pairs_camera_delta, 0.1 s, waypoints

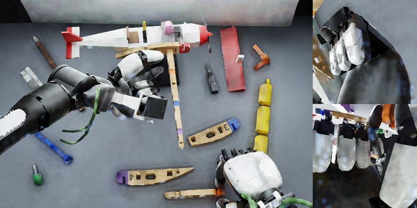R 135 188 722, -71 34 62, 5 90 -43, 20, tips 39 95 68, 40 51 74, 25 72 4, 40 72 -9, 54 69 -26. L 5 -87 749, 39 -84 38, 1 42 91, 39, tips 29 -101 70, 31 -39 71, 17 -69 6, 31 -69 -8, 46 -70 -20. Camera 745, 0 -44 -90

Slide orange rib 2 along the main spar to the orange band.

R: position x=+0 y=+0 z=+0 rotation rx=-0.1 ry=+0.7 rz=+0.1 grip=-20 thumb thumb_x=+0 thumb_y=-3 thumb_z=-1 index index_x=+0 index_y=+2 index_z=-1 | L: position x=+0 y=+0 z=+0 rotation rx=-0.2 ry=+0.0 rz=+0.2 grip=+6 thumb thumb_x=+0 thumb_y=+1 thumb_z=+0 index index_x=+0 index_y=-1 index_z=+0
